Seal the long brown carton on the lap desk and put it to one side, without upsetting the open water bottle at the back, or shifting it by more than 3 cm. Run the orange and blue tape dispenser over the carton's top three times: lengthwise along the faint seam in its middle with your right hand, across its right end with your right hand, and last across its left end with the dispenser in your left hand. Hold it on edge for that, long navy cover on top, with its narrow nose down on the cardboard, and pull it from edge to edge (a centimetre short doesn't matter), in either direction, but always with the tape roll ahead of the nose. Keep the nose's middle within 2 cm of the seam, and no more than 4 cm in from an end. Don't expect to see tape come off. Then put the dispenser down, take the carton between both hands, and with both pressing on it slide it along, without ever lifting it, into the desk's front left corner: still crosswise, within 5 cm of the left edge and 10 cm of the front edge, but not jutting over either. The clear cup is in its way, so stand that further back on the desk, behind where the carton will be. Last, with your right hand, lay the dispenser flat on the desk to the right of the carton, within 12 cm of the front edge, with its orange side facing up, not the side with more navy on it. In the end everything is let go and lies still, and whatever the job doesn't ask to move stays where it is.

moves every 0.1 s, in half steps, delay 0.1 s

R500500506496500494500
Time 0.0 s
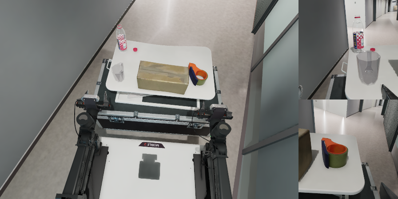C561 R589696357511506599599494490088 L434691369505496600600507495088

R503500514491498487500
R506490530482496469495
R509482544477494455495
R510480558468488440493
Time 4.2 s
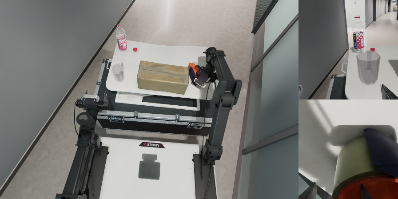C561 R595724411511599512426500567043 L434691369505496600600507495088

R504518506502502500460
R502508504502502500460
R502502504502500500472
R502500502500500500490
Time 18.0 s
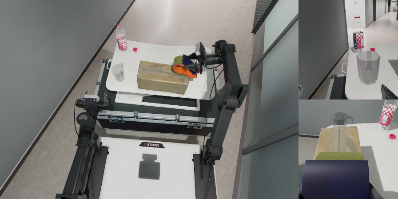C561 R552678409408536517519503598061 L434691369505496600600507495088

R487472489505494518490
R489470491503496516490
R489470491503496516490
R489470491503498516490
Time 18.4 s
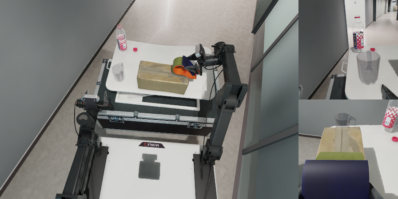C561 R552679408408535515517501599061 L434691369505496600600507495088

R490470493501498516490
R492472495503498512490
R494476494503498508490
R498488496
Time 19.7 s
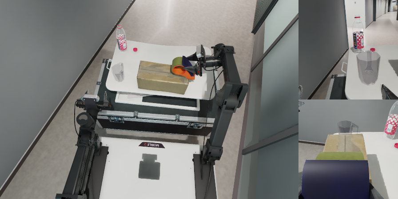C561 R551677407405528514515502599061 L434691369505496600600507495088

R472508506
R453508511500500500490
R443508514
R441506516
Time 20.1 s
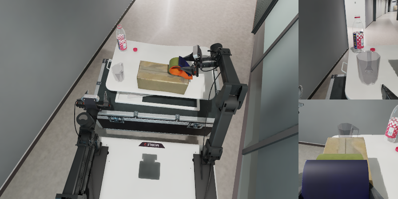C561 R545678407405526514515501599061 L434691369505496600600507495088

R443506516498502498490
R445508518
R445508520500504498490
R445508520
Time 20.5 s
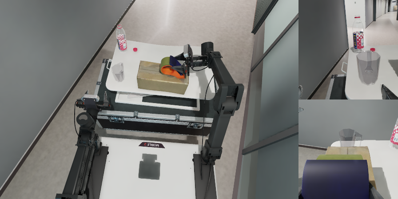C561 R532678408404525512513502599061 L434691369505496600600507495088

R445506520500506498490
R445506520500506498490
R445506522502506498490
R445506524502506500490
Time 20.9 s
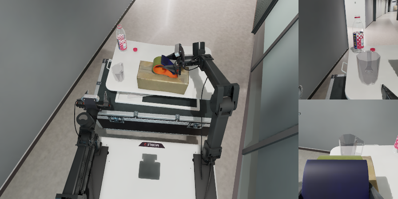C561 R521677409404524512513503599061 L434691369505496600600507495088

R446508526502508500490
R444512526500508498490
R444510526502508498490
R444508526502508500490
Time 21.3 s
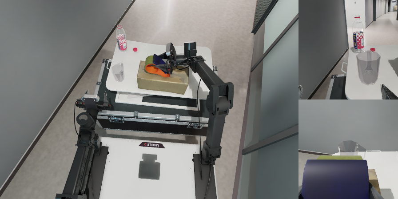C561 R510678410403523511512504599061 L434691369505496600600507495088

R444506528504508500490
R442506528504508500490
R444506528502508500490
R444504526502508500490
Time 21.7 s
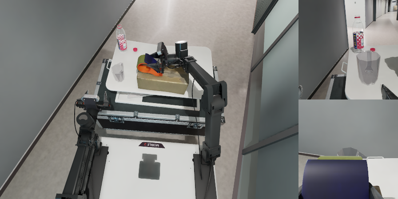C561 R500678412403522511512503599061 L434691369505496600600507495088

R444504528502508500490
R442504528504510500490
R442504528504510502490
R442504528504512502490
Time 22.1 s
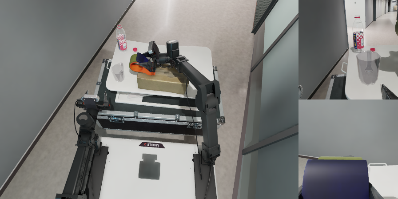C561 R489678414403521511512504599061 L434691369505496600600507495088

R442504528504512502490
R442502530504512500490
R442502530502514502490
R444502528502514502490
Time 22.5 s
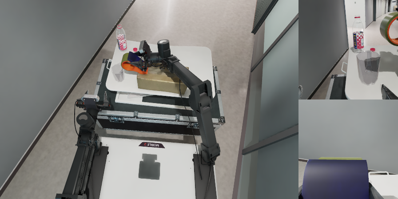C561 R478678416403520513513503599061 L434691369505496600600507495088

R444502528502514502490
R444500530504514502490
R444498530502514502490
R472470530502530500490
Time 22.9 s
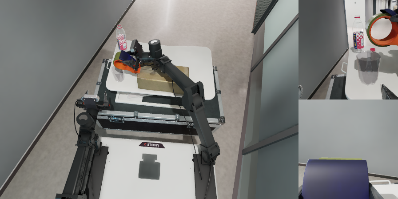C561 R465678418403518516516503599061 L434691369505496600600507495088

R500440532502544500490
R560440522504560502490
R609450505508568505490
R636464501512572507490
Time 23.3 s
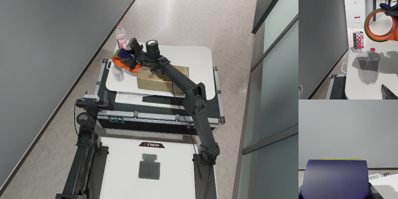C561 R470674418410523536538505592061 L434691369505496600600507495088

R646470503514574507490
R650472500514574507490
R652472496514574507490
R654474496512574507490
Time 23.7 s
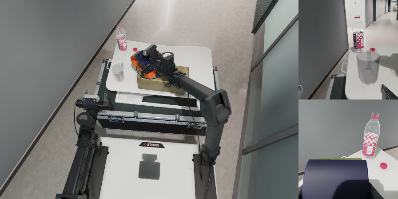C561 R500673412435522573574501567061 L434691369505496600600507495088

R656474492512574507490
R660476492512576507490
R660478488512576507490
R661478486512576505490
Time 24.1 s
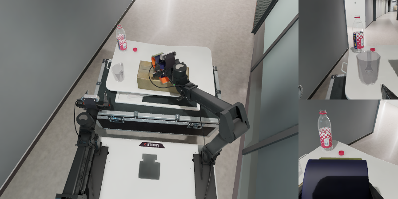C561 R523672408464519591593499537061 L434691369505496600600507495088

R661480482510574505490
R647490483510568505490
R633500482510562505490
R584512491508542503490
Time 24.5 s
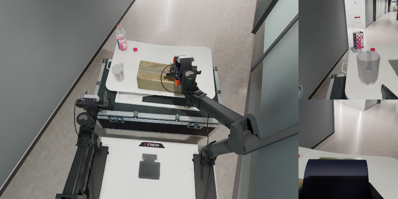C561 R550671403501516599600498500061 L434691369505496600600507495088

R544516497508524503490
R518506503508512505490
R516498503508512503490
R516488503508512503490
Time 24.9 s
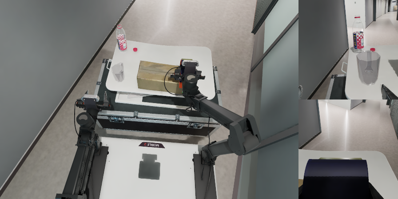C561 R556675402510515598600499490061 L434691369505496600600507495088

R516488503506512504490
R516490503506512504490
R516492503506512504490
R512490503506508502490
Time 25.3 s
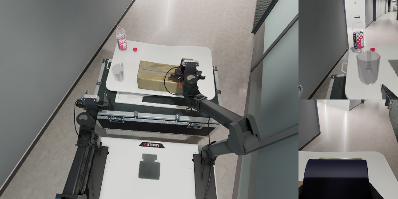C561 R556675402512514598599499488061 L434691369505496600600507495088

R506494502
R504498500
hold
hold
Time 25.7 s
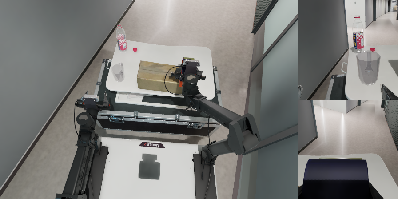C561 R557674402514512598599500486061 L434691369505496600600507495088

hold
R502508500
R502516500500502500490
R502524502
R504524502500504498490
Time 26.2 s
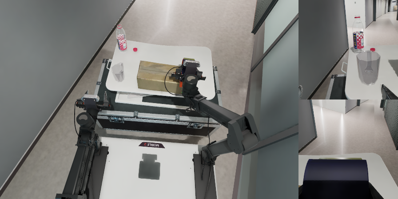C561 R558676402515512598599500485061 L434691369505496600600507495088

R502516506
R503508508
R504506528502500498490
R507506546
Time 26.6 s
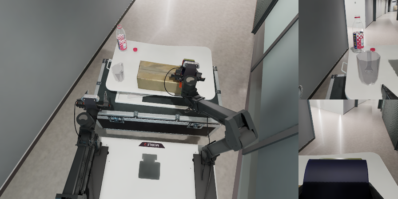C561 R559678404517510598598501483061 L434691369505496600600507495088

R507506554
R506506556500498498490
R504504556
R504502556502496498490
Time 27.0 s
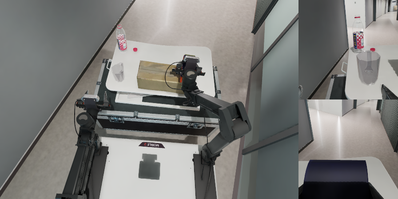C561 R561678414518509598598501482061 L434691369505496600600507495088

R504502556
R504500556
R504500556502498498490
R504500556
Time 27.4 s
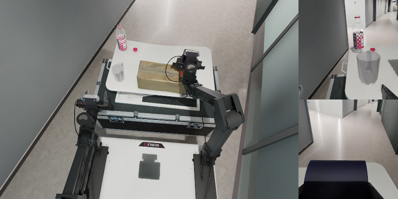C561 R562678425518508598598501482061 L434691369505496600600507495088

R504500556
R506500556502496498490
R504500556
R504500556
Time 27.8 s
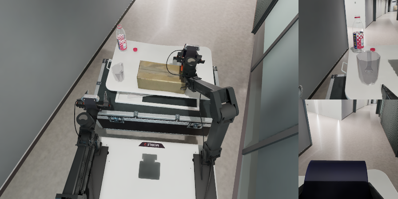C561 R564678437518506598598501482061 L434691369505496600600507495088

R501488548500498498490
R501472540
R485454511498484496490 L515496509498512502500
R469444486496470496490 L529494520494522504500
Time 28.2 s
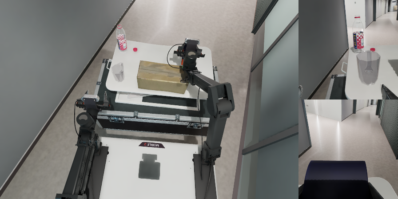C561 R565676444518506598598500482061 L434692369506497600600507494088

R444464464494452494490 L550482531496538506500
R429482452494440492490 L562464536499546508500
R421504449489434491490 L577456543501558510500
R422508445487432489490 L583456549499564510500
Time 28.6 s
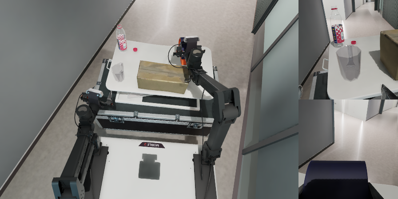C561 R556670439489509599599497511061 L443693376529507595595508471088

R422500443489432491490 L587458551497566510500
R422500441491432491490 L587460549497566512500
R422502439489432491490 L585466547495566512500
R422502439489432491490 L585474545491568513500
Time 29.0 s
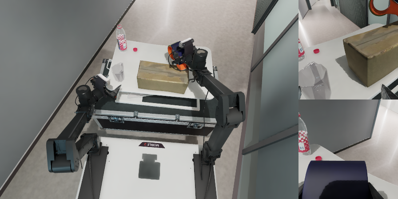C561 R540672428446519582583495555061 L461686388568516572571510430088

R424496437492432493490 L585480543489568513500
R426498435492432493490 L583482541489568511500
R426508435487432491490 L581482539489566511500
R426512433487432491490 L580482535487566511500
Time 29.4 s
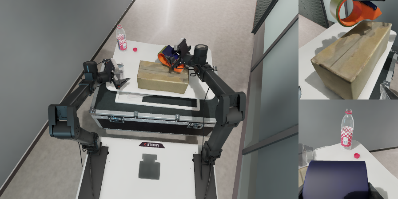C561 R528671420422524558558495581061 L475683397588525541540508409088

R432510434488436493490 L572482527487562511500
R440508436488440493490 L565486520487558509500
R452506445490452495490 L551488509488546505500
R461506448490460497490 L538488502490538503500
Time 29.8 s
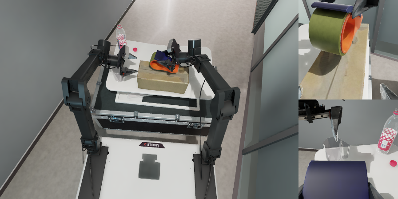C561 R515672411408532522523498597061 L490681407594535501501501400088

R478502463492474501490 L522484493494522500500
R490500475494486502490 L507486484496510496500
R497496482496492504490 L501484488498504496500
R497492484496494504490 L502484494
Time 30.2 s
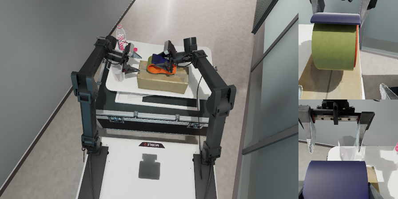C561 R513673408407534514515499599061 L493681407593537492492499400088

R497492484494494504490 L502484494
R497494486494494504490 L502488494
R497494488496494504490 L502490496
R497494492 L500492498
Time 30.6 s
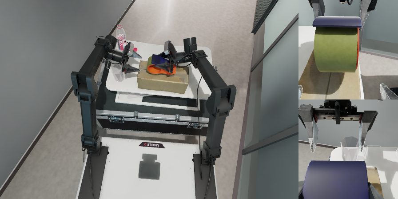C561 R512673406406533511512501599061 L493680407593535491491498400088

R500496496 L500494498
hold
hold
hold
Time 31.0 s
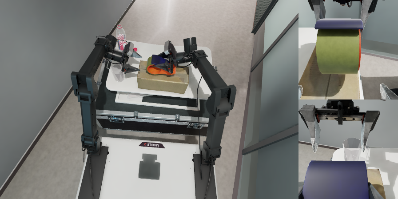C561 R512672406406532511512501599061 L493679407593535491491499400088

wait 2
L514502501500500496500
L528502500499502492500
L544500499503502488500
L554494499503502486500
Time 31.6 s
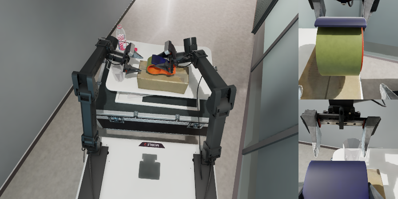C561 R512672406406532511511501599061 L496681407594532490491497400088

L550492503503500486500
L542492503503500488500
L524492502503500492460
L508490503504500496460
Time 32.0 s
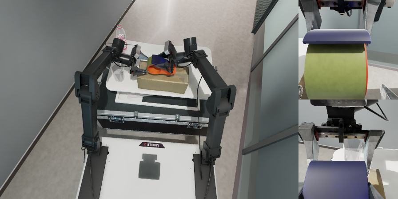C561 R512672406406532511511501599061 L505682406596525489489498401081

L502490502502498500460
L500492500502500500460
L500492500502500500460
L500492500502500500460
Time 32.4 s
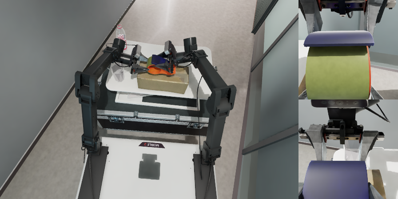C561 R512672406406532510511501599061 L505681406596524489489499401059

L500494500
L500494500
L502494500
L500496500
L500496500
L502496500
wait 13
R500502500500502498524
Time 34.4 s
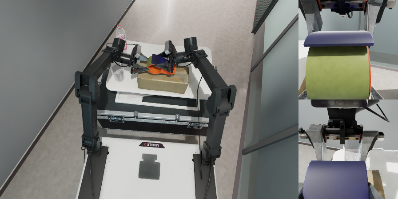C561 R512672406406531510511501599061 L505681406596524490489500401059

R500502500500500498524
R498500498498500500519
R500494496 L498504500
R498494498 L500504498
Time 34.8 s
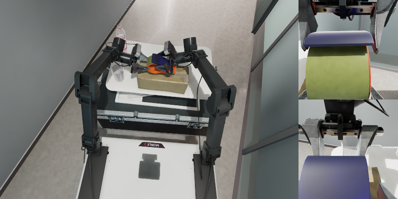C561 R512673406407534512513500599083 L505680407596524490490499401059

R498494498 L500504498
R500496498 L500504498
R512494497 L500504498
R524492498 L500504498
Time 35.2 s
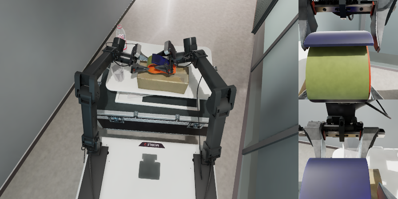C561 R512672406406532511512501599083 L505680406596524490490500401059

R556484494500502500500
R582474491502504500500
R610472491502522500481 L498500500498490502490
R624476494500540500481 L494498502496480504490
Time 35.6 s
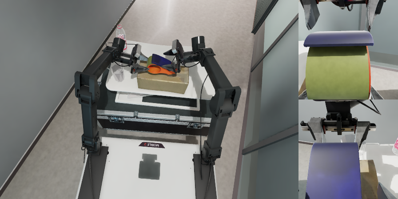C561 R524670406406532515516502599079 L505681406596524490490499401059

R628496500502550500471 L491492511497462508490
R629518504502554500480 L489488515497450510490
R616552503500550500475 L487486521495438512490
R606572499500546498484 L483486523493432512490
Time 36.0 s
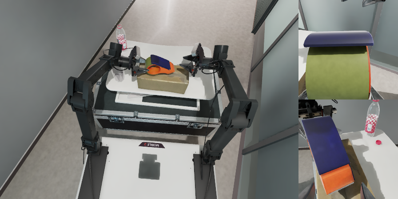C561 R552672404416532545548502588040 L503681404594531513516494401059

R592590496502538498481 L480486525491428513490
R586596495504534498488 L478486525491428513490
R580600493504530498483 L474486528493426512490
R578600493504530498489 L472486526493424512490
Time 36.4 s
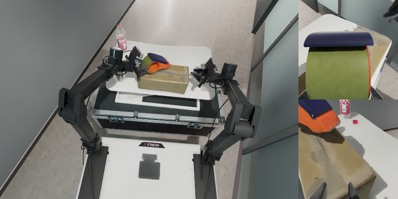C561 R568692400428532562566503575016 L500679405579542545553491416059

R568590494506526498491 L467486524493424512490
R562584496504524498495 L465488522493424512490
R546554499504518498492 L463486522493424514490
R532536502502514498500 L461480520495422514490
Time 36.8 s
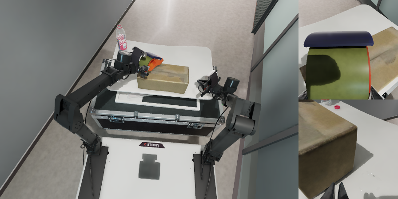C561 R579708398438532571576502565000 L497679405550553569583494445059

R516516503502508498500 L459486521497424512490
R510510503 L459502519495426512490
R506506504 L465516516499448510490
R504506502 L471524514504468506490
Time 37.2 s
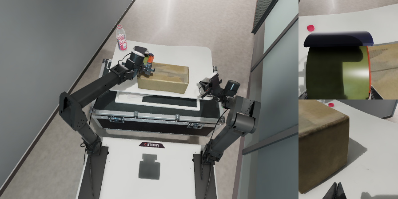C561 R581709398439531573577501564000 L494679406522559577596499474059

R504506502 L479510513506482502490
R504506502 L483496515508486501490
R504504502 L483492515508488501490
L485492515508488501490
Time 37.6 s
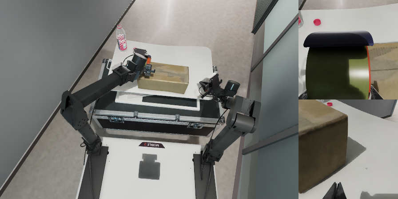C561 R581709399440531574578501563000 L493682406517560578598499479059

L485492513508488503490
L485492513508488503490
L487492513506490502490
L493492508504494500490
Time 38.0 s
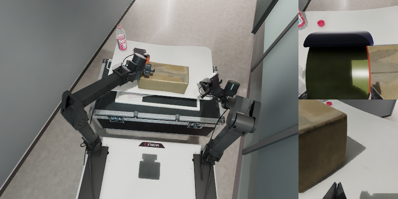C561 R581710399440532574578501563000 L492681407514559579598501482059

L496494504
L498494502
L500496502
hold
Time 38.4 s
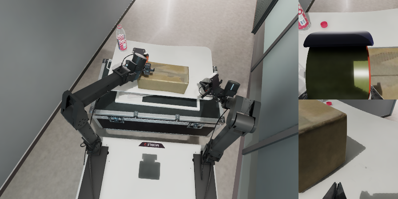C561 R582710399440532574578501562000 L491681407512558580599501484059

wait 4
L500508500
L502516500
L504526500500498500490
L502530500
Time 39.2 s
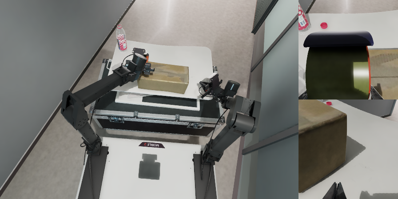C561 R582710399440532574578501562000 L491682408512557581599500485059

L499520488
L498514476
L495514454494500502490
L492514440492502503490
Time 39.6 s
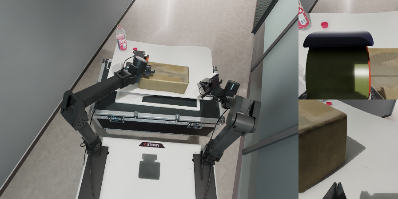C561 R582710399440532574578501562000 L492684406511556582599500486059

L490516433492502504490
L488514433492500504490
L486514435492500503490
L486514435492500503490
